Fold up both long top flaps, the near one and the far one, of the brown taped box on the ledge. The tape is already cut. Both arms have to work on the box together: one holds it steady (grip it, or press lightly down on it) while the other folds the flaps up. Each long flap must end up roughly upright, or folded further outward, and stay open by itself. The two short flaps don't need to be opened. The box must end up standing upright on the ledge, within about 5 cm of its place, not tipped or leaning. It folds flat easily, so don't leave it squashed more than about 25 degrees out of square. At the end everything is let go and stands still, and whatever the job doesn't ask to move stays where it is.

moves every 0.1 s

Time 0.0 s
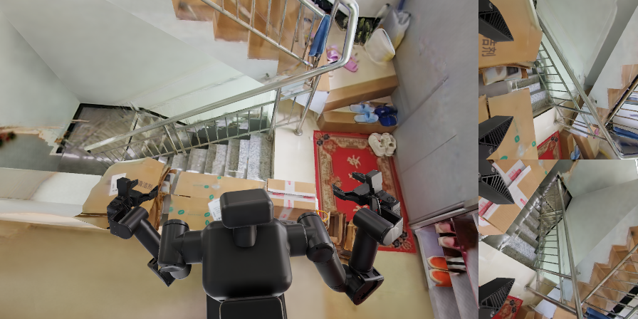C563 R605753358463559571588499547103e600762256 L385789369525559577595498470104e431780271

R499501499 L507500500501502501500
R498503499500499500500 L514499499502504503500
R497506498499497499493 L530500498503508506495e509497473
R496508497499496499493e502492488 L544500497505512508495e512495463
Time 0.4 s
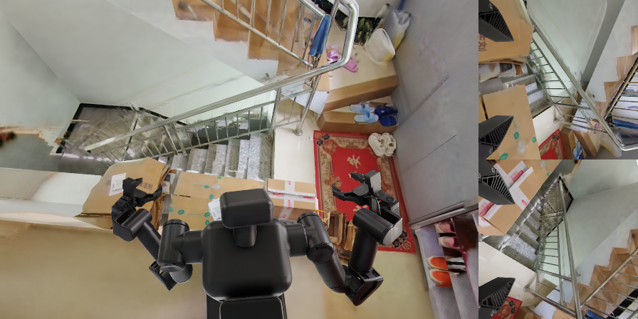C563 R604754358461560570587498549101e599761255 L393788370528557578592506462102e434780265

R495510496498496499487e501491485 L559503493505516511491
R497512493497496498490 L567503493506518512493
R493514493498494498485 L573502493507519512491e516485455
R491516493497494499489 L572502493507519512494e504481452
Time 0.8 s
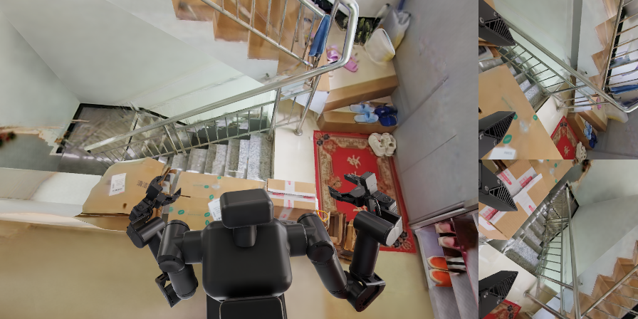C563 R601758356458562566583497556086e599759250 L419787368537553576577528443093e440776250

R490519492497493499481 L573504490505520513491
R490519492497492498485e500488484 L573503491506520513494
R490521491496492498478e502486483 L573500493507520513491e484481471
R490522490496491497484 L572500493507520513494e471481476
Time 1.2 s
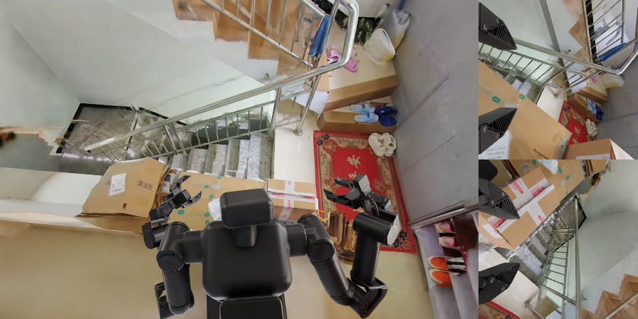C563 R597765353453566558576497565064e598755245 L448786366546553571552549430085e438770238

R489522491496491498478 L574501491506521514491
R488521491496491498485 L574500492507520513494
R488521491497491498479 L575497494508520513491e470500510
R488521491497491498485e505486490 L574497494508521513494e470506521
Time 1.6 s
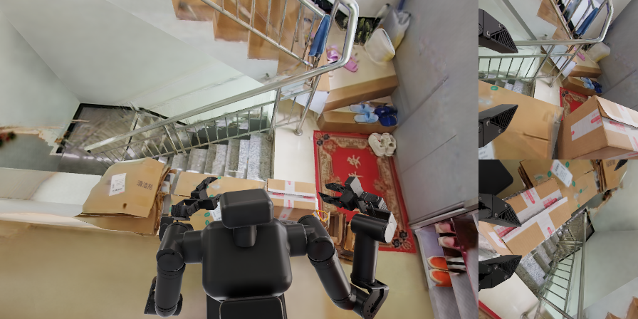C563 R592773350448570549567497574041e599753242 L476787363553557563520564426076e429769239

R489521490496492498478e508485491 L575495494508522513491
R490521490496491498484 L574494496509521512494
R490519492497492498481 L574493497509521512491
R491517492497493498487 L573494497509520513494
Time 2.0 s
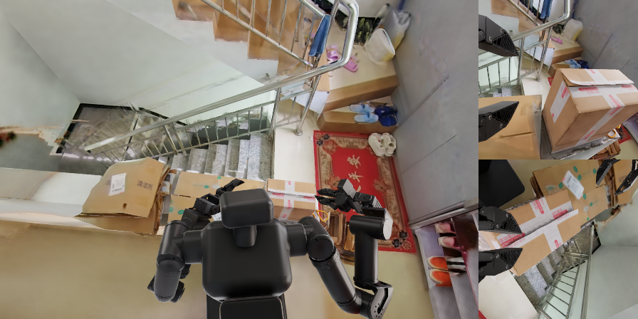C563 R588781347445573540558498582019e601749240 L504787359558561554485572433068e429775253

R492514493497494498487 L574491499509520512491e515521556
R493513494498494499492 L574491498509520512494e517517562
R494511495498495499493 L563492500509518511493
R496510495498496499500e507492499 L556492500508516509495
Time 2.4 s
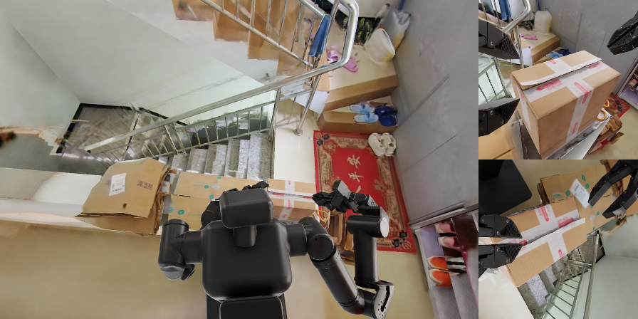C563 R585785345444575534551499586006e602747240 L531785357560566545457574448060e437781273

R497506497499497499493e506492499 L538494502506510506495
R498505497 L525494502504506504500e502500533
R499503498 L510498501501503502500e494499523
R499502499 L503499501
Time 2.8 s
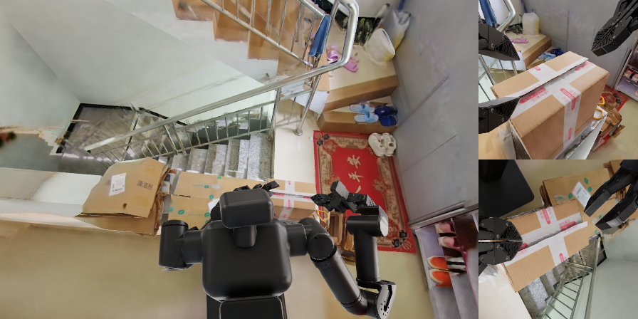C563 R584786344443576533550500587000e603745240 L540784357561567543450574455057e440782283

hold
hold
hold
R498507498 L503505499
R496514497499499500500 L507510498
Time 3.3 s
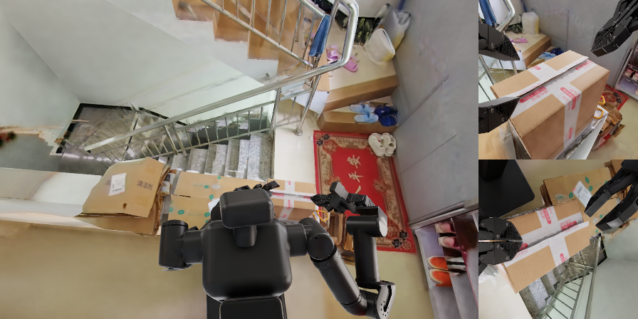C563 R583788344444576533549499587000e603745239 L540785357561567543450574455057e440782284

R495519496 L511514498
R497522497 L512517498e494499506
R498518498 L510514500e492499511
R499514498 L506511503
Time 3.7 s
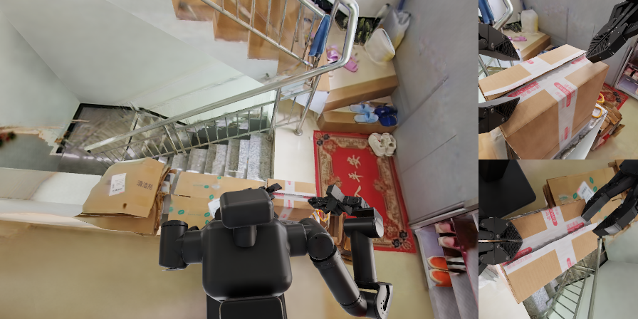C563 R582795343443576532549500587000e602746239 L544791357561567543450574455057e439782285

R500507499 L503505503
R500503499 L502502501
R501502499
R501502499
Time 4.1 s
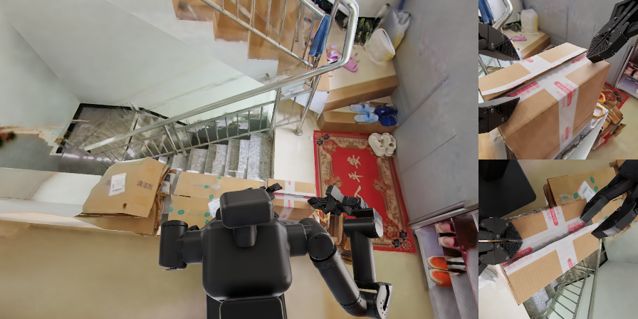C563 R582796343443576532548500587000e602746239 L544792357560567543450574455057e439782286

R500502499
R500502499
R500502499
R500502499
R500502499
R500502499
R500502499
R500502499
R500502499
R500502499 L500501502
R500502499 L500503503
R500502499 L500502505
R500502499 L499501506e493498513
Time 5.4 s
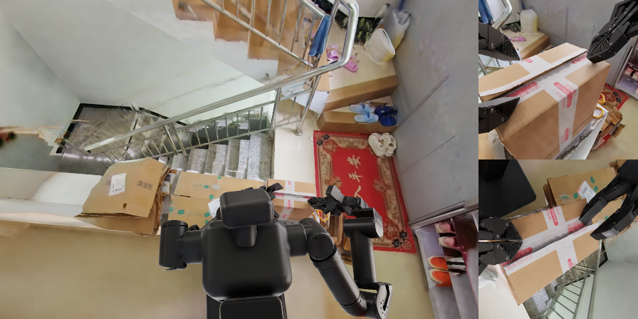C563 R582796343443576532548500587000e602746239 L545793358561567542450574455057e439781287

R500502499 L499500508e492497516
R500502499 L499501508
R500502499 L499499506
R500502499 L499497503
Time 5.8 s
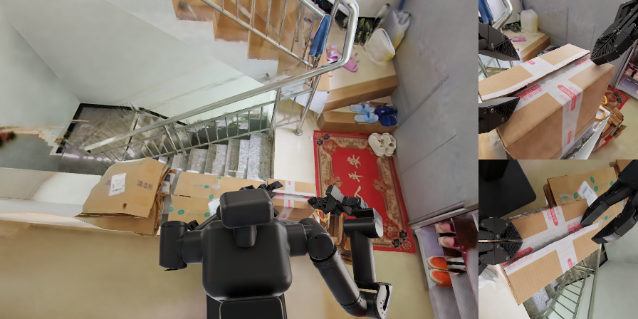C563 R582796343443576532548500587000e602746239 L545793360561567542450574455057e437781291

R500502499 L499493503e495497512
R500502499 L499491504e495497515
R500502499 L500486506
R500502499 L500482507
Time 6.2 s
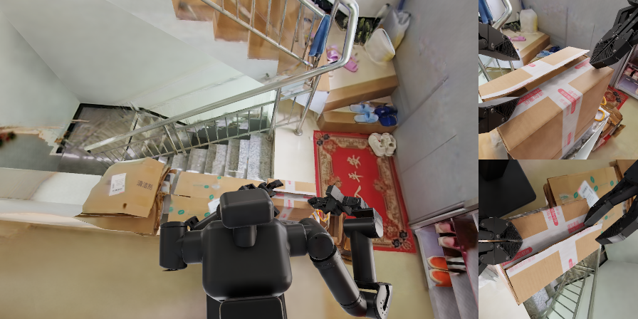C563 R582796343443576532549500587000e602746239 L545790361561568542449573455057e437780296

R500502499 L500478513
R500502499 L500476517e502493525
R500502499 L500477524e501490531
R500502498 L500479529
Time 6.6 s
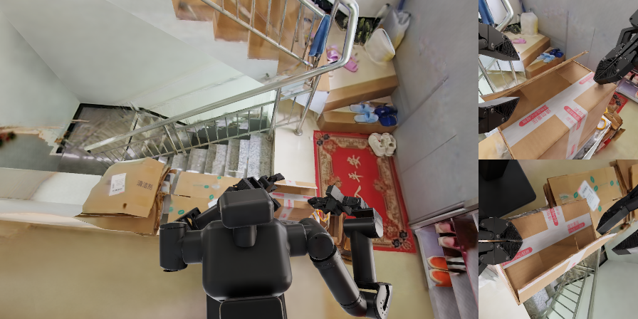C563 R582796343443576532549499587000e602746239 L546782367561567541450574455057e439777305

R500502498 L501485534
R500502498 L501490536
R500502499 L500497531e495487527
R500502499 L499501526e491487524
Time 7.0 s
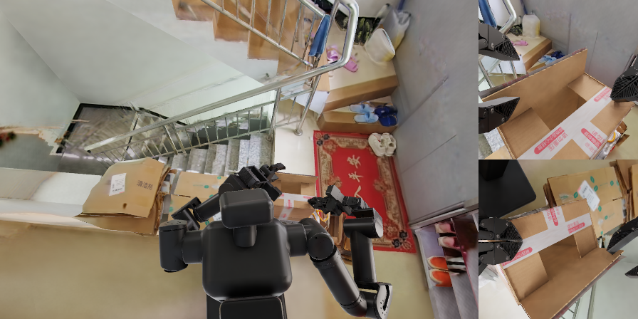C563 R582796343443576532549499587000e602746239 L548779378562567542450574455057e440773314

R500502498 L498501515
R500502498 L497501507
R500502499 L498501502
R500502499 L498501501
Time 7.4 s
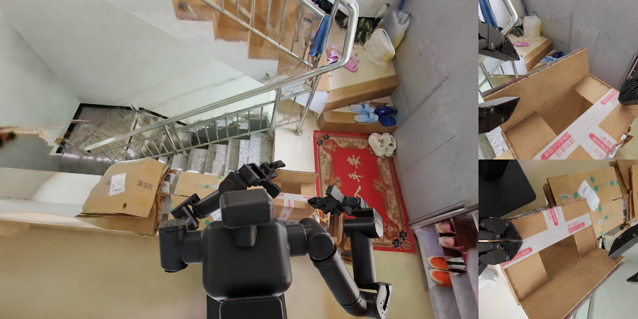C563 R582796343443576532549499587000e602746239 L548779381561567542450574455057e439772317

R500502498 L498501501
R500502498 L498501501
R500502499
R500502499
R500502498
R500502498
R500502499
R500502499
R500502498
R503495499500500500514 L504500496499502499500
R506489499500500500507 L508500492498505499500
R515485509497497502512 L514501485496511497500
R521484517494494504507 L519501482494514496500e492489515
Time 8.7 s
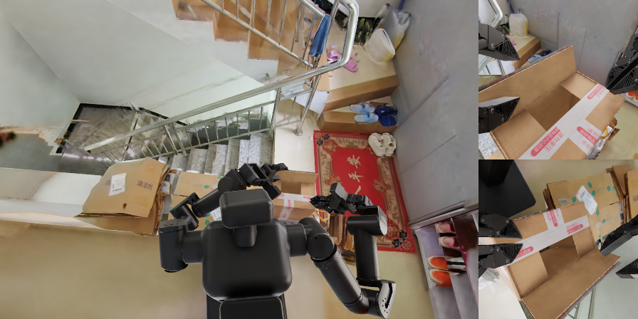C563 R586792344440575527546505589009e607745244 L552780376567567532447573457057e439771318

R529483530492490505522 L519502484493515496500e492486520
R531483536490487507519 L519503485494516496500
R528485544489485508526e549467584 L518506488493516496500
R523487547488484509517e542453593 L519508489493516496500
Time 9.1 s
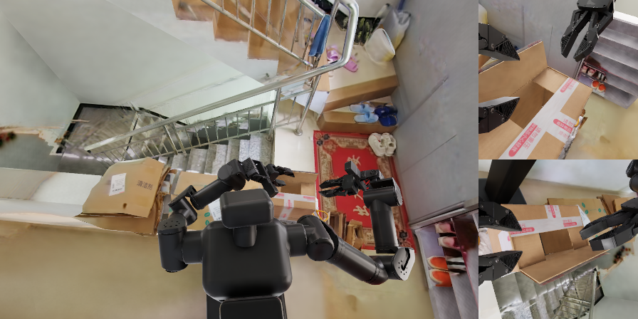C563 R596786357427569503525523594034e624737270 L559782368575565507441572463057e438766325

R513494546489486507511 L520509492493516495500e507481524
R504498546490489505505 L520511491492516495500e511477527
R490505530495494501492e498486552 L516515494493516497500
R478506521498497500491e496497528 L517515494494516496500
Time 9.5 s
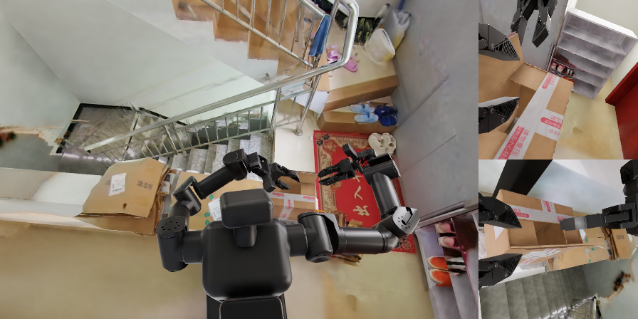C563 R594788370424563486512535593038e630727296 L566788363578559481438573470057e444758334

R478504512501499500487 L515512496495512497500
R480504504501499501491 L512509498496508498500e524478517
R489503501500500500494 L508502499498504499500e512485512
R496500501 L502502502
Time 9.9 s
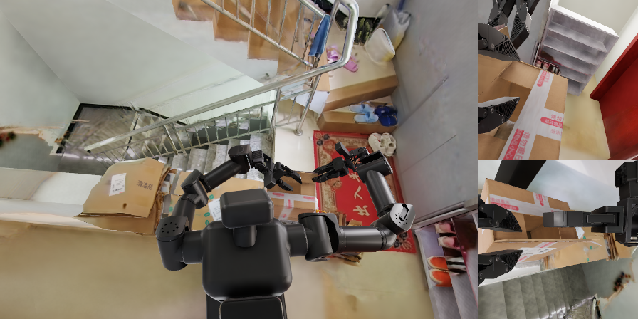C563 R588789373424563486512534593027e629727298 L570791363577557471437573473057e451752339

L502498499
L501499498
L501499498
L501499498
L501500498
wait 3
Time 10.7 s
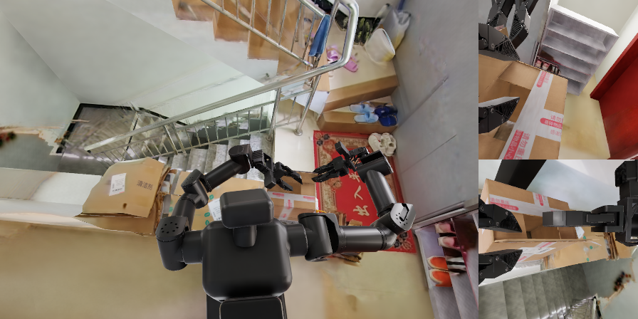C563 R588789373424563486512534593027e629727298 L570791363577557471437573473057e452752339

R500500500500500500482 L502505497
R500500500500500500482 L504511495
R500500500500500500478 L504516493
R500500500500500500487 L503517492
